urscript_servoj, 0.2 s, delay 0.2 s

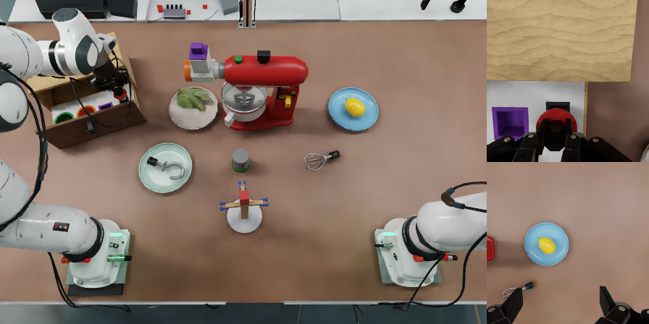R joints -3 1 8 -87 -3 85 6, 543 -491 489, -3 -7 -100, -1 -100 7, 89. L joints -6 17 4 -125 -2 141 -21, 557 512 106, -2 -1 -100, 35 -94 0, 25. Camera -106 22 1058, 36 1 -93, 0 -100 -1
servoj([-0.0531, 0.0208, 0.1450, -1.5119, -0.0549, 1.4866, 0.1067]) # right
rq_move(1) # right
servoj([-0.1131, 0.2915, 0.0719, -2.1811, -0.0325, 2.4539, -0.3729]) # left
rq_move(184) # left

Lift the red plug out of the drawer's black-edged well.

servoj([-0.0761, 0.1807, 0.0954, -1.9947, -0.0083, 2.1242, -0.3207]) # left
rq_move(255) # left
